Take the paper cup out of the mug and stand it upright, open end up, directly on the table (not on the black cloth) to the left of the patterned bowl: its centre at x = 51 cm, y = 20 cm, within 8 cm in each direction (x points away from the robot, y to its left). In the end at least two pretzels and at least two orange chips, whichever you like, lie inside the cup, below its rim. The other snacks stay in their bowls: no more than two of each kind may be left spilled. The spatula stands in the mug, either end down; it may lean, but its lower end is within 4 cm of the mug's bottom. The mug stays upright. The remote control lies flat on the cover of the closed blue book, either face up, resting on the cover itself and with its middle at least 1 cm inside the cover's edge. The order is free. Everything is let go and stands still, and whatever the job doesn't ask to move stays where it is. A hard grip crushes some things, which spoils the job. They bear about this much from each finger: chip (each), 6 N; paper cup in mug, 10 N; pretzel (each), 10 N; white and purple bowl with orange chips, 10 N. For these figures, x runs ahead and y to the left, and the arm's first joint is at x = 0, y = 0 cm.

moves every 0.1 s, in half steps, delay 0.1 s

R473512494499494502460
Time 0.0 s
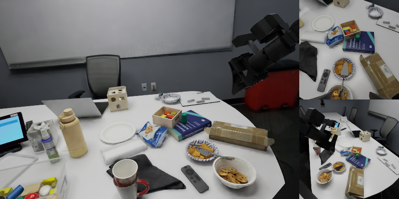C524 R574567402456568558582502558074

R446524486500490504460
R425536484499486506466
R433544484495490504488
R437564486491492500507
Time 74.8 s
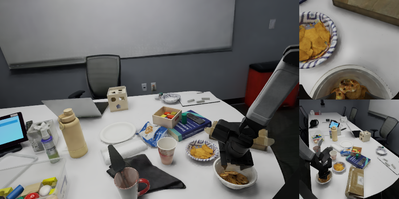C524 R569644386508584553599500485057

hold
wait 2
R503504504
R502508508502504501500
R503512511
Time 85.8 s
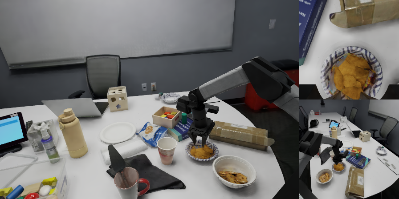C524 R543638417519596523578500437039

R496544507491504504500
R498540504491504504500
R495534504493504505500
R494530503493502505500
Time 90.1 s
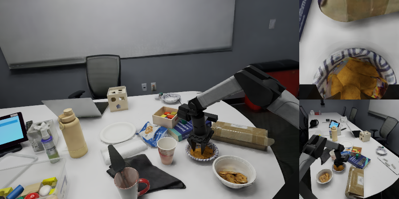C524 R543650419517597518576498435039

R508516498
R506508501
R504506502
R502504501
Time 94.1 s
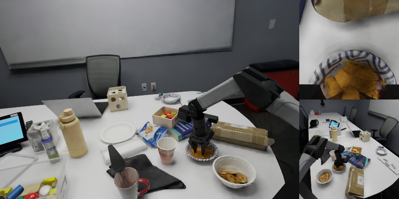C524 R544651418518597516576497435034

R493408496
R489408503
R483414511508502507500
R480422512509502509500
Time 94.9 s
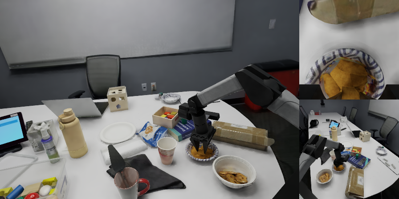C524 R546645416521597513575492434034

R483454511508500507500
R488476505504500505500
hold
R504514493
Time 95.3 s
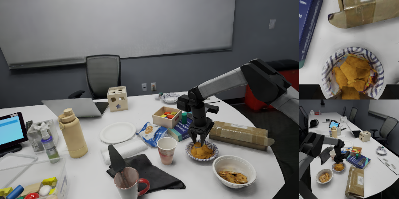C524 R543638419517597518575499434034

R508516493
R507516495
R507516495
R506516494
R506516494
R507514495
R506514494
R506514494
R506514494
R506514494
R506514494
R505512496
R504508497
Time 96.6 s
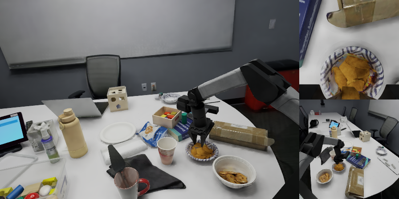C524 R543639418518597516575497434034

hold
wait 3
R486478504513488498500
R472462505524478493500
R461442508535468490500
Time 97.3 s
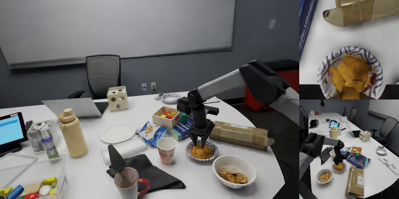C524 R544640417520596517576495435034

R447422514544462490500
R443404526550460493500
R443388537553460495500
R440382542555460496500
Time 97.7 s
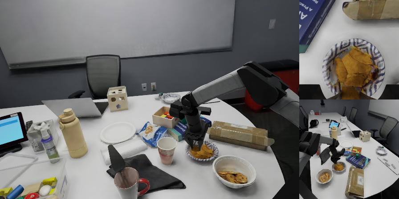C524 R537637414523591534587497451034

R437384543555460496500
R430394537553460495500
R423402533554460493500
R408410534551462494500
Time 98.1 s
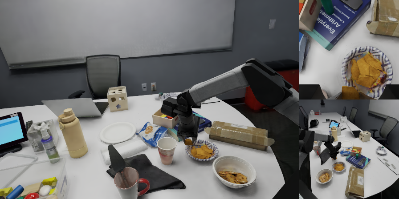C524 R529630415519582555595499469034

R396416536549464497500
R401424539543472501500
R405458537539476499500
R423490528533480493500
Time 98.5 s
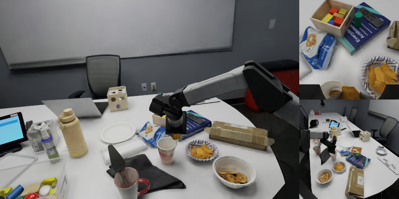C524 R515621418508570571599504485034

R440502522527484492500
R459510516519488494500
R470504518516494500500
R472498521516496504500
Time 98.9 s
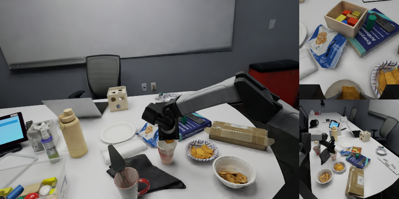C524 R510627418507565575600498492034

R475496521513498505500
R477498517513498505500
R481500514510498503500
R483502514510498503500
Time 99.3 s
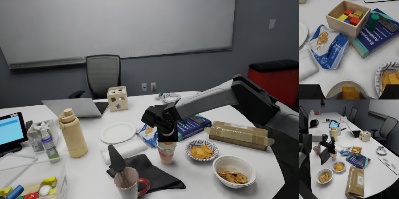C524 R509630419506564577600500492034

R484504512508498502500
R485504510508498502500
R488502509508498502500
R490498510508498502500
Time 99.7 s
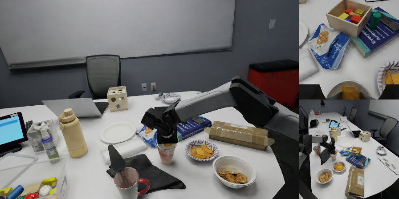C524 R508632420505563577600501493034

R491494509509498500500
R493494508507498499500
R494494506507498499500
R494494506505498498506
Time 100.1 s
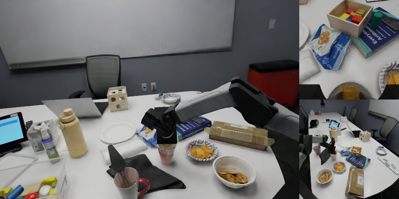C524 R507632420505563578600502493034

R495496504505498498506
R496496503
R496496503
hold
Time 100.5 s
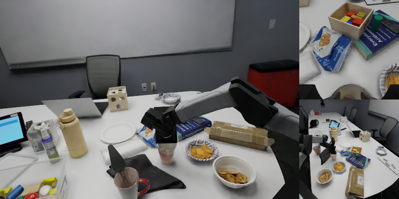C524 R507632421504561579600501494040

hold
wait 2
R504468497498500499500
R508432498496498500500
R523428499486490497500
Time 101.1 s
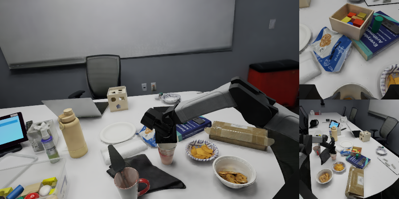C524 R507632421504561579600501494040

R536424501477482496500
R545424502469474499495
R555428508463470500495
R558442511459468500495
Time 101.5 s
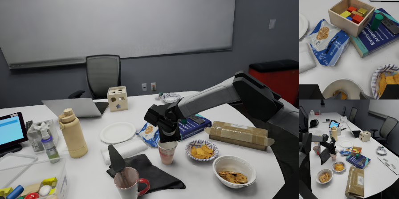C524 R513630419503568573600493502034

R555454508458466502495
R555466496456462501495
R559470484453460499495
R562468484453460499495
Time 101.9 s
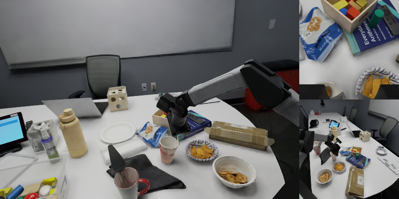C524 R525630422497583556598491518025

R565468486454460500495
R575470484454460500495
R582474484454460500495
R555466482466470504495
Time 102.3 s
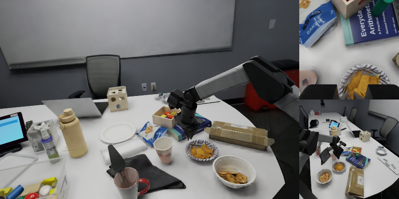C524 R535633423494592539594492533013

R557468483466470504495
R560472483464470503500
R546470482470474504500
R545486488473478503495
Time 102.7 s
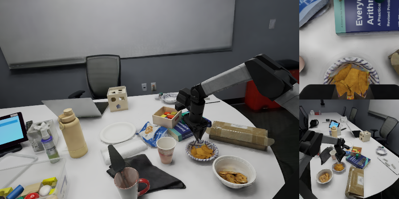C524 R547634422493597521588496547009

R543498496475480504500
R536504497477484504500
R526518498482488504500
R513522501486492504500
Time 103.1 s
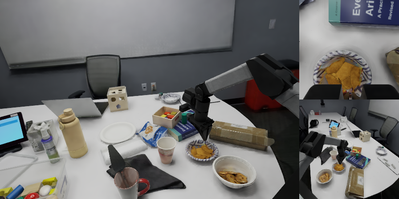C524 R552636423492599513585499553005

R504518502490496506500
R499510506493498508500
R496504511497500510500
R494500515499500511500
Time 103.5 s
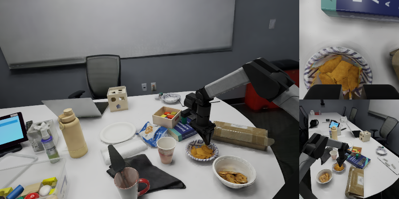C524 R555642422494599508583500556005

R493504517499502511500
R494508515497502510500
R497510514497502510500
R494502515497502510500
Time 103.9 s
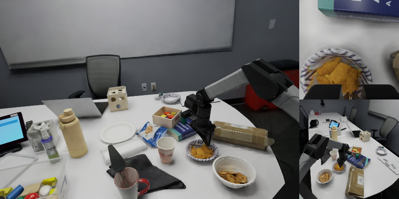C524 R555644422494599508583500556005

R490492518499502511500
R489486517500502512500
R487484516500502512500
R487484516500502512500
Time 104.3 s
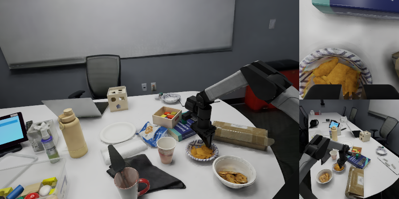C524 R556645422495600507583500556005

R488484514500502512500
R490484515501502510500
R492486511501502507500
R492488507
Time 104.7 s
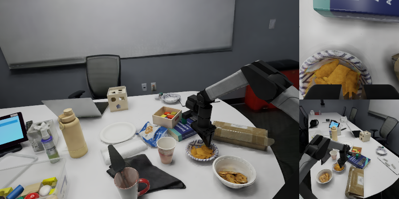C524 R555645424491599507583504555005

R494490503
R498496499
R502498496
R502498496
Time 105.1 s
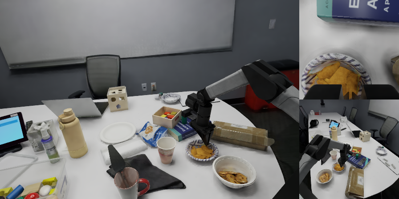C524 R554644424489599507583505555005

R502498496
R502498496
R502498496
R502498496
R502498496
R502498496
R502498496
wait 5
R502504501
R503510504
R503516504
R503522504
R503528504
R503532504
R503532504
R504538502
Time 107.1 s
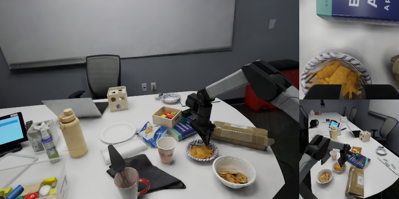C524 R555644424490599507583505555005

R504542502
R504546500
R507548499
R508550498
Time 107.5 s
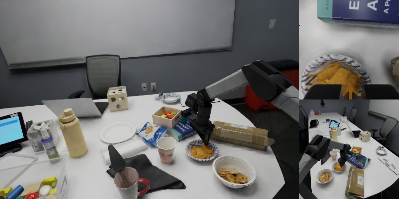C524 R554644425489599508583505555005

R509550496
R509548496497500496500
R507548495
R509546496
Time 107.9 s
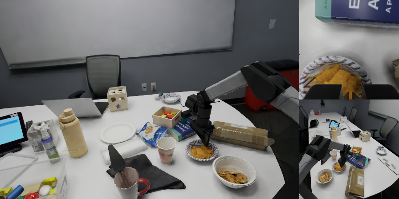C524 R554646425489599508583505555005

R506542497
R505536498
R504532500
R504532500
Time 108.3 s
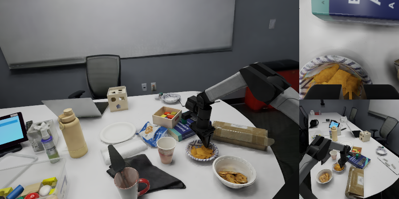C524 R554647425490599507583505555005

R504532500
R505530498
R505520498
R504510500
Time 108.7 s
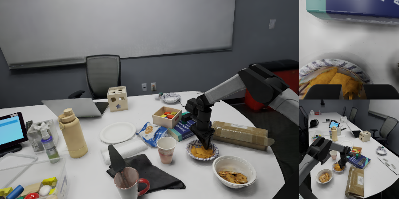C524 R554650425490599507583505555005

R500500500
hold
hold
hold
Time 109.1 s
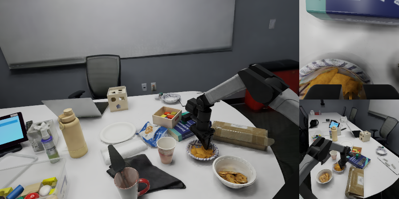C524 R554650425490599507583505555005

R499500497
R496502495
R493502492
R490502490
R490502490
R489502487
R486502483
R485502482
R488502484
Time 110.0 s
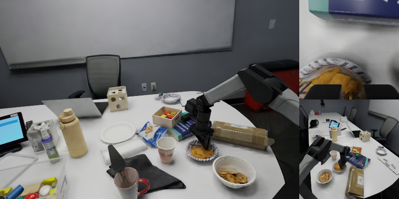C524 R553651424489599507583505555005

R492504486
R494508490
R496510491
R500500500500500500500
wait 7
R496502498
R496502495
R492502493
R490502492
R490494492
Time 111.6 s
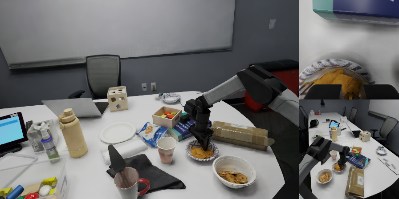C524 R553651424489599507583505556005

R490486492
R491472500500500500528
R493456505500500500528
R493444512500500500516
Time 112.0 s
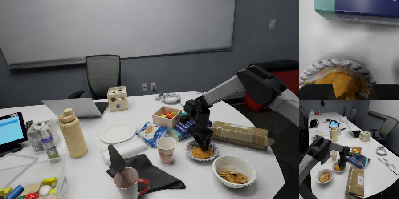C524 R552651423489599507583505556027

R493436517
R495446513
R500460504
R502470496
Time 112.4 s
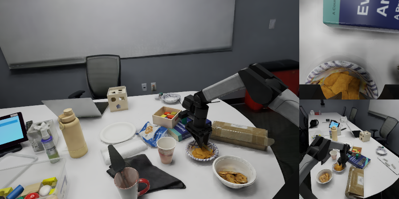C524 R551646426489599508583505556034

R502474496
R500474500
R499474502
R498474504
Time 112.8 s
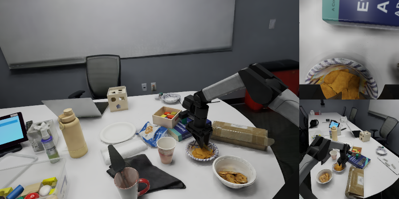C524 R551646424490599506583505556034

R496476507
R496480507
R494482506
R495486504
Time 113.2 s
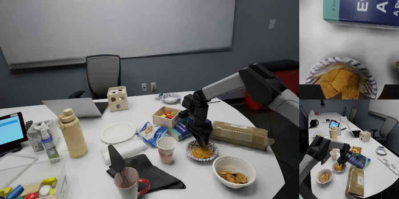C524 R551645424490599506583505556034

R495486504
R496486507
R496486507
R497488505
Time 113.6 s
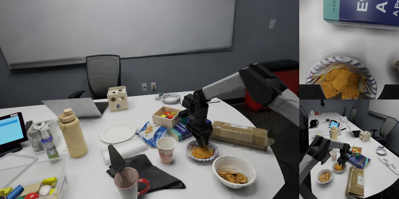C524 R551644425490599506583505556034

R498494504
hold
R500504500
R501506498
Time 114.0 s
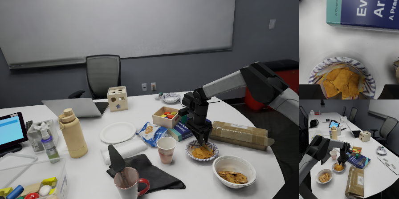C524 R551642425489599507583505556034

R501506498
R501506498
R501506498
R501506498
R501506498
R501506498
R501504498500486500516
R502502496502470501516
R503502495504458500508
R504500493504450500500
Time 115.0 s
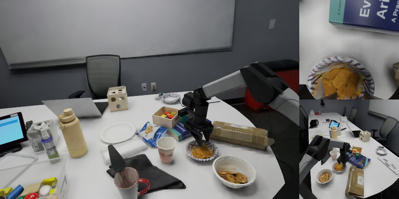C524 R552642426489599507579504562051

R498494492505446503500
R490490492506444506500
R486488492505442507500
R484488491505442507500
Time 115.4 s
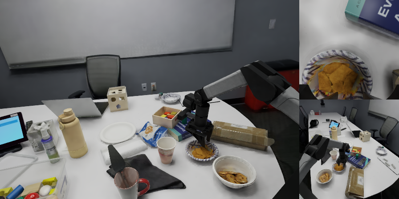C524 R554643425489599506562502579049

R487490491503442506500
R489492487503442506500
R489494487503442506500
R489494487503440506500
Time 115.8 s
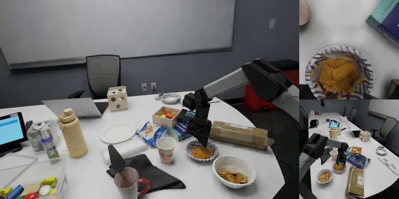C524 R554642424487599505538501592049

R485494490503440506500
R485496490503440506500
R486498488502442508500
R487500486502442508500
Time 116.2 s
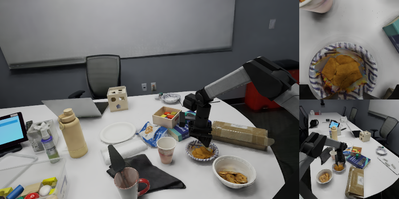C524 R554641424485599502512500599049

R487500486502442508500
R484502487503442506500
R483504489503440506500
R484506487503440506500
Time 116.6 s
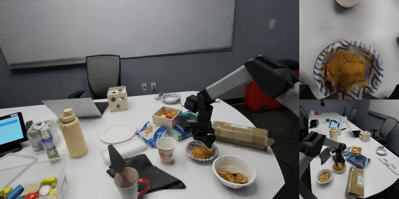C524 R554642423484599499482498598049

R485508485502440508500
R487510486502442508500
R485506490502458508500
R483502493501472507500
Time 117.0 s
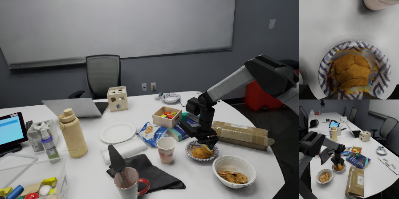C524 R554644421484599495459498591049

R483498493501484507500
R483496493499492506500
R484496491499494506500
R485496490499496506500
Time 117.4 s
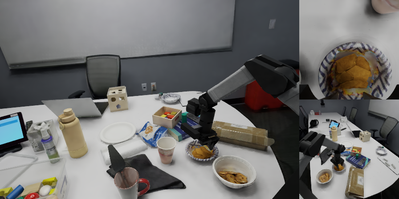C524 R554644422483598495453496588049

R487496491
R492498493
hold
hold
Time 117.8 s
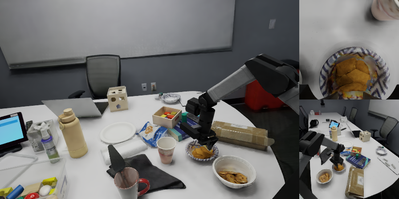C524 R552643421481598495451495587049

R505502498
R504502500
hold
hold
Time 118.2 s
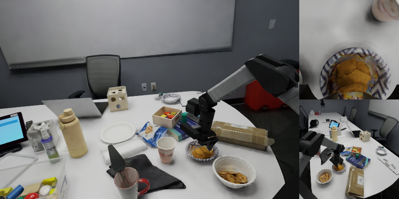C524 R552643420481598494451495587049

hold
R496498498500488496511
R491496495499474493511
R487494491499462490506
R482492488498456487500
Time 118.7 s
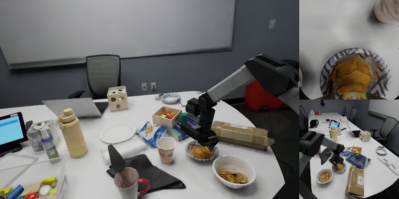C524 R551643420481598493446495584061

R481496485496452486500
R487506482495452484500
R495522479493452480500
R502536476492454477500
